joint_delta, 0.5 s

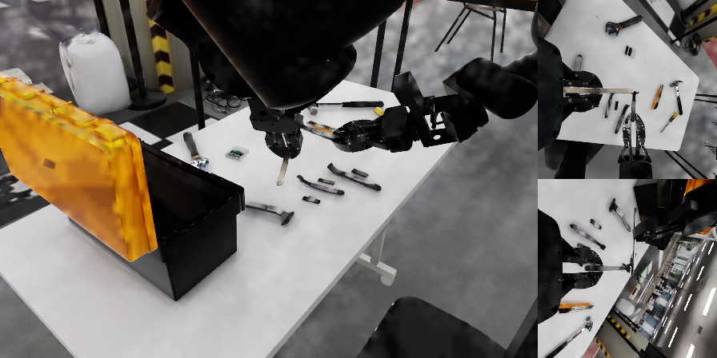R joints 13 -29 51 -105 1 14 -38, 333 -58 103, 90 19 -40, 36 -84 40, 14. L joints -41 49 -69 -112 40 52 -17, 373 85 127, 14 -48 -87, -93 -37 6, 12. Camera -36 663 544, 51 -65 -57, -79 -62 0

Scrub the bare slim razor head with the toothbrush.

R500500500500500500500486 L463431507515523583511497
